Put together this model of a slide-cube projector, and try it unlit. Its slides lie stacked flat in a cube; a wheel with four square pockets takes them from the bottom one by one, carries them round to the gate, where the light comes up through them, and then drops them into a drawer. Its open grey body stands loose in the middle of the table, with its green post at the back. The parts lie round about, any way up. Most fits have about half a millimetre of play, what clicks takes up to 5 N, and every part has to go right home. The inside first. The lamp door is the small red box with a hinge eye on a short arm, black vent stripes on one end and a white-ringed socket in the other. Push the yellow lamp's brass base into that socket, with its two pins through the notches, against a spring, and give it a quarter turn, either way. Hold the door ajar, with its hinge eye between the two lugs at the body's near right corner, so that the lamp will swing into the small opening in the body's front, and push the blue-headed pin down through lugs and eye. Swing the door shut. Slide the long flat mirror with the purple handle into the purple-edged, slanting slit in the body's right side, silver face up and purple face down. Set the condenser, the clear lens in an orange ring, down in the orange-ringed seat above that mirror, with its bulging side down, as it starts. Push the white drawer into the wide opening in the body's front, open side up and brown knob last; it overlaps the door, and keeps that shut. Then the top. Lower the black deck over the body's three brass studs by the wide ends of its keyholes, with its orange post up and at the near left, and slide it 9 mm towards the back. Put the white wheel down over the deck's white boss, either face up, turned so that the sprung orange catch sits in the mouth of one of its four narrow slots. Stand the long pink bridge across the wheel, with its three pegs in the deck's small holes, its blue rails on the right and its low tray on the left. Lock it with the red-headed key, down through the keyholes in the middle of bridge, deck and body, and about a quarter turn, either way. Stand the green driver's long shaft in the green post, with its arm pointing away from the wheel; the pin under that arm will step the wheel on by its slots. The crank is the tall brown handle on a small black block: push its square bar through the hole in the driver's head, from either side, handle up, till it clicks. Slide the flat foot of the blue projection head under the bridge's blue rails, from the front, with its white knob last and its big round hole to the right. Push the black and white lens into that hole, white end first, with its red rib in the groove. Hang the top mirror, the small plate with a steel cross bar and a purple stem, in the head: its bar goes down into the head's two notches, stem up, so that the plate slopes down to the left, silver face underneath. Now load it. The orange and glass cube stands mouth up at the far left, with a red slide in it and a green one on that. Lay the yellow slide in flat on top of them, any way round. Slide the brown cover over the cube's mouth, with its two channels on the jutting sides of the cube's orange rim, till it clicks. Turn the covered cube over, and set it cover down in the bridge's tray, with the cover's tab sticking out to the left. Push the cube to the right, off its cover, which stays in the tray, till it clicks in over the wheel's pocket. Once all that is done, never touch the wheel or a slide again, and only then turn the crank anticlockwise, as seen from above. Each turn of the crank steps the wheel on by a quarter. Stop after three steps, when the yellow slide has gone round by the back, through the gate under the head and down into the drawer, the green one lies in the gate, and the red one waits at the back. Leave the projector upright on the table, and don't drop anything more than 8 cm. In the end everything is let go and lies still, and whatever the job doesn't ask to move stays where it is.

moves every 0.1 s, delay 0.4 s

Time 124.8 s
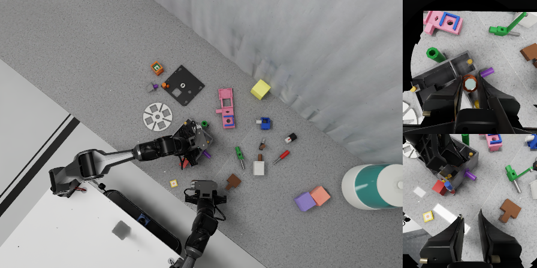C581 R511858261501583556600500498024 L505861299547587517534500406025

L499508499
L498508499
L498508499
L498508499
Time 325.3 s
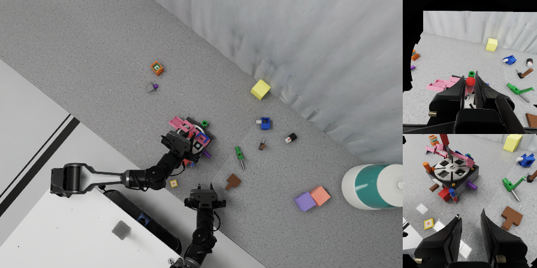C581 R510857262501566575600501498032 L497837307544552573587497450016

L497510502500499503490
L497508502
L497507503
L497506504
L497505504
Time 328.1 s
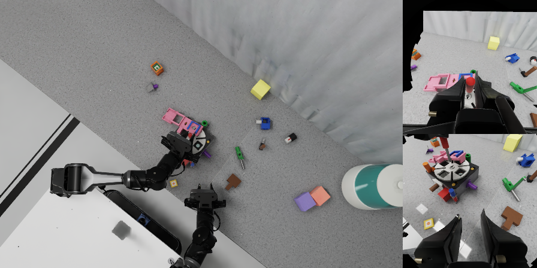C581 R510857262501566575600501498032 L496838307542553574587500451016

L499504501
L499503501
L499503501
L499502500
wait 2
L500502500
L499504500
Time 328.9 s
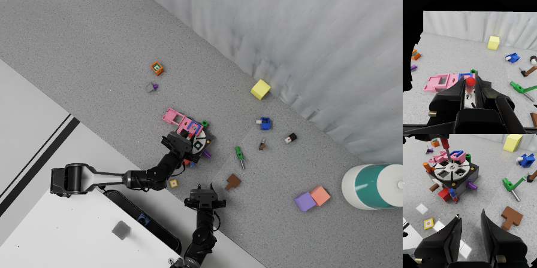C581 R510857262501566575600501498032 L496839307542553574587501451016

L499505500
L498505500
L499503500
L501501500
L501500501
L500500502
L500501501
L501502500
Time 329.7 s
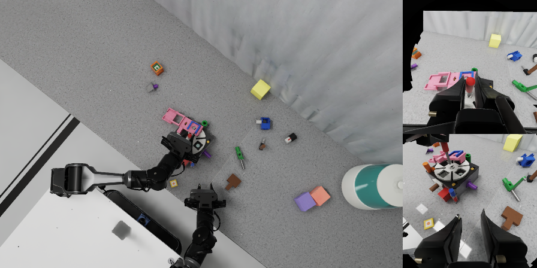C581 R510857262501566575600501498032 L496841307541554574587502451016

L501502501
L501502501
L501504501
L502504500
L502502501
hold
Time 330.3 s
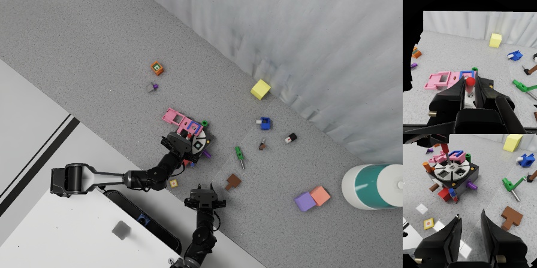C581 R510857262501566575600501498032 L496841307540554574587501451016

hold
hold
L500491500
L498482499
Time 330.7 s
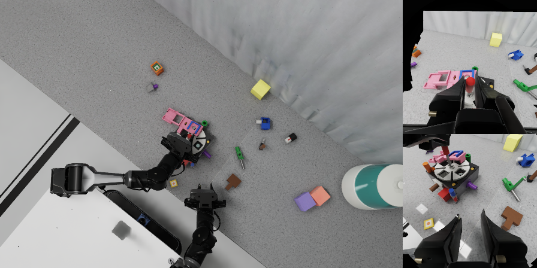C581 R510857262501566575600501498032 L496842307540554574587501451016

R496495506498498501500 L482476498493502501490
R491490513497496503500 L467472497486505503490
R483479526491494505500 L447478493477509502490
R477472536486494506500 L434489492472511501490
R472471547480500503500 L431505488471511496490
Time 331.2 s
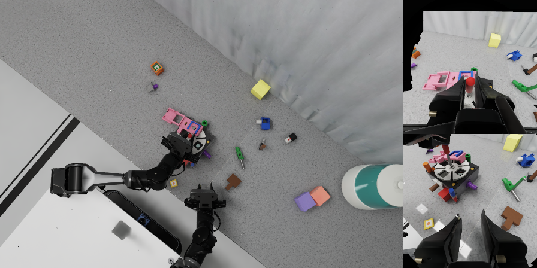C581 R510857262501566575600501498032 L496840306542555572586501449016

R470473553476507499500 L436514483472511490490
R470479558481518492500 L443523481475507482490
R472482560488527486500 L448527481478504477490
R476488559501533483500 L460528484483500476490
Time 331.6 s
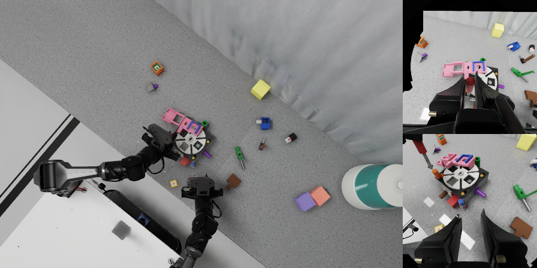C581 R503851273491576564600507505032 L474835305544573552583490445016

R480489556512537481500 L471526488487497477490
R484491549521532483500 L484519494491495480490
R489488544526527484500 L492513497493494483490
R501487532522517488500 L503504501494495487490
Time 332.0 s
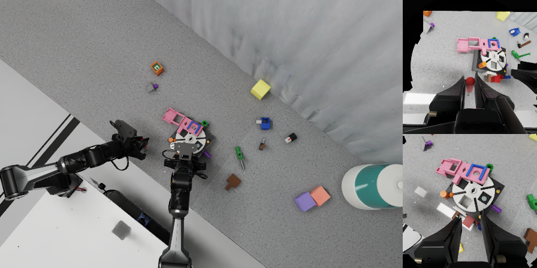C581 R490850294511588546599496483032 L449844301557575533577465447016

R509488524517509491500 L509498503495496490490
R514485514510503493500 L513496503496497492490
R514475508509500494500 L514496503496497493490
R514468504508500494500 L514497503496497493490
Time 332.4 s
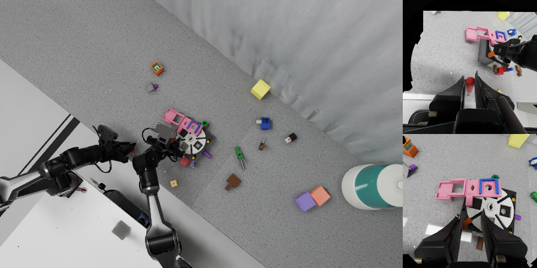C581 R482856307539577551587488452032 L441851298565569531573453451016

R514468503508500494500 L514497504496497493490
R515468502507500493500 L512498503496498494490
R515468502507500493500 L509499502497498496490
R513471502506500494500 L505499501
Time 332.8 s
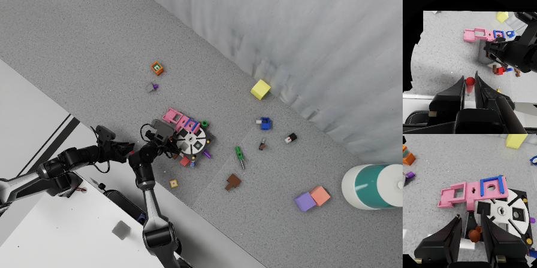C581 R482861310540576552586489450032 L441850298567568531573451451016

R509477501505500495500 L502499500
R505487501503500497500
R502494501
hold
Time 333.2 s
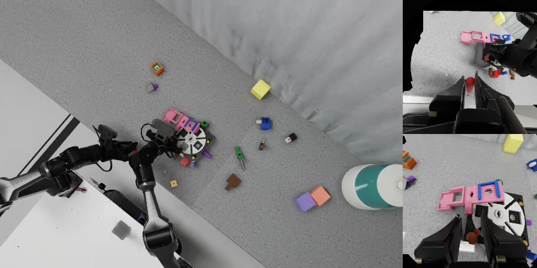C581 R484856311543573554585488449032 L444850299569565531571447454016

hold
hold
R497503504498495493495
R494506508496491487495
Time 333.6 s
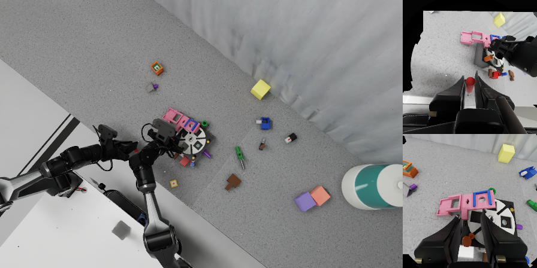C581 R485853311544570556585487449032 L444850299569565531571446455016

R491510512494487481500
R489513514492486479500
R491510510494490485500
R494506505497494492500
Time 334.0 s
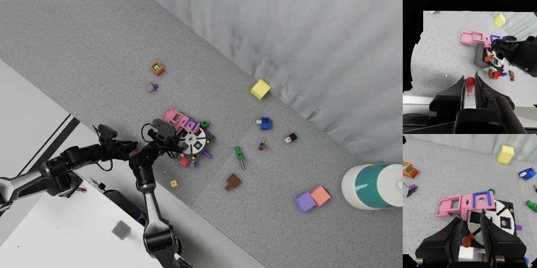C581 R486852312546568557585483451028 L444850299569565531571446455016

R498502502499498497500
hold
hold
hold
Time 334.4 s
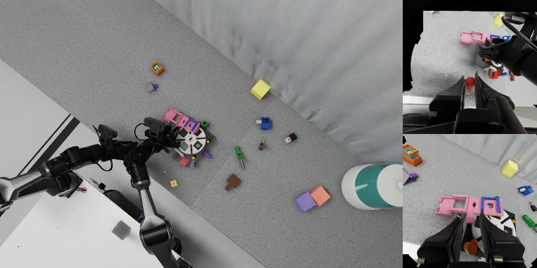C581 R483856315550564559587465464028 L444850299569565531571446455016

hold
hold
hold
hold
hold
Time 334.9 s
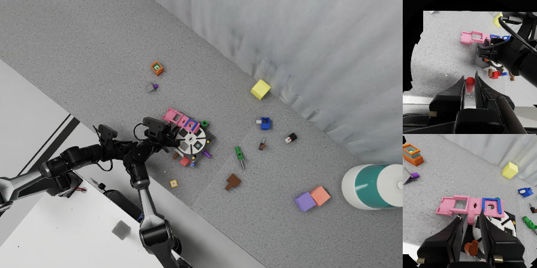C581 R483856315550563559587465464028 L444850299569565531571446455016

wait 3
R502503500
R504505501
R506508502
R507510503
R507511503
R507510502
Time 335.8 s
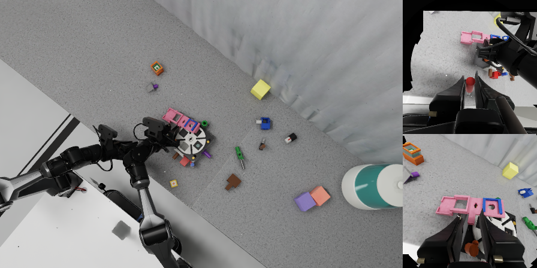C581 R483856316550563559586464465028 L444850299569565531571446455016

R506508502
R505507502
R504506501
R504505500
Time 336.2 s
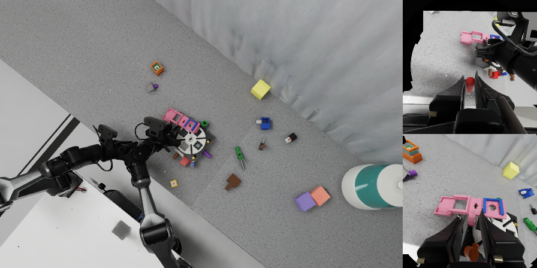C581 R484858316550563559586463465028 L444850299569565531571446455016

R503504500
R503503500
R503503500
R503503500
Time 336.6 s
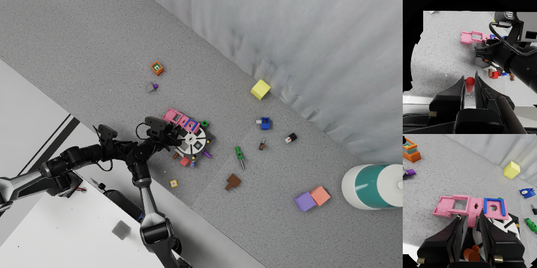C581 R484859317550563559586463465028 L444850299569565531571446455016

R503502500
R502501500
hold
hold
hold
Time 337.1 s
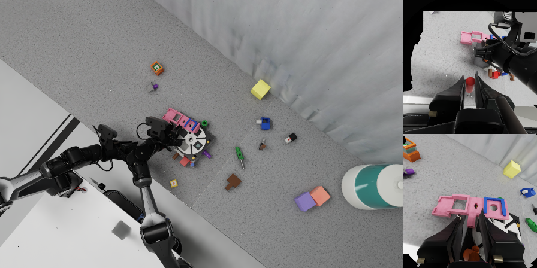C581 R485860317550563559586464465028 L444850299569565531571446455016

R500500500500500500473
R500500500500500500473
R500500500500500500486
R500500499500500500488
R500500500500500500488
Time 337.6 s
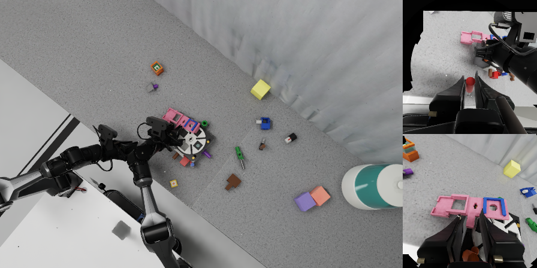C581 R485860317550563559586464465015 L444850299569565531571446455016

R500501500500500500488
R500500499
hold
hold
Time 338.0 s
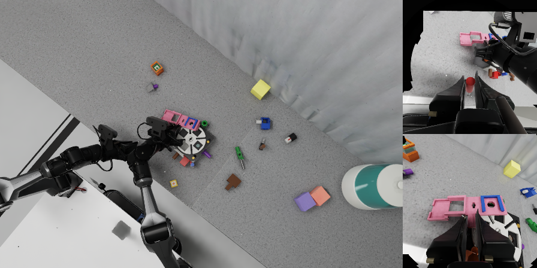C581 R485860317550563559586464465014 L444850299569565531571446455016

hold
R501492498503502504490
R502483496507503509490
R504480491512506510490
R505479489516508510490
R505482486517510510490
R505484484517511510490
R506486481515511511490
R506488478514511513490
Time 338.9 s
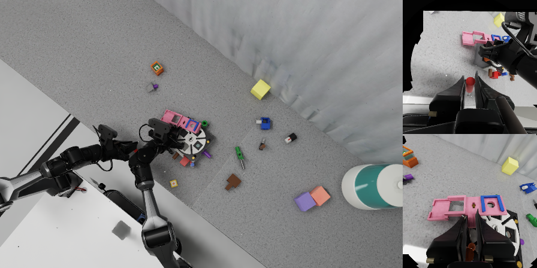C581 R487857313549562561586475456014 L444850299569565531571446455016

R506492478510509510490
R506496479507508507490
R506498485504505503490
R504500489502504501490
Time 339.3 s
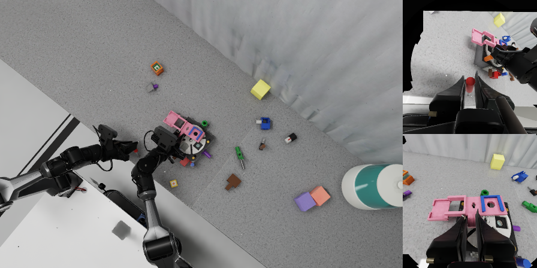C581 R490854306551558564581493442014 L444850299569565531571446455016

R502500495
hold
hold
hold
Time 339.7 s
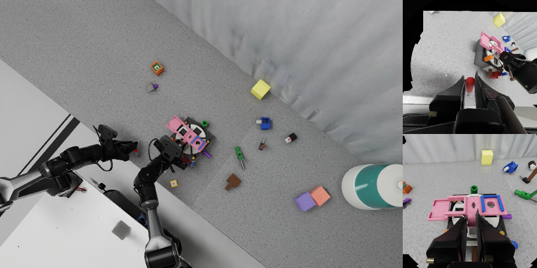C581 R492853300552558563576502436014 L444850299569565531571446455016

hold
hold
hold
hold
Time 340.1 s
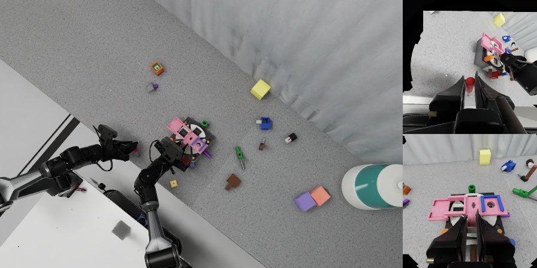C581 R492853299552558563576503435014 L444850299569565531571446455016

hold
hold
hold
hold
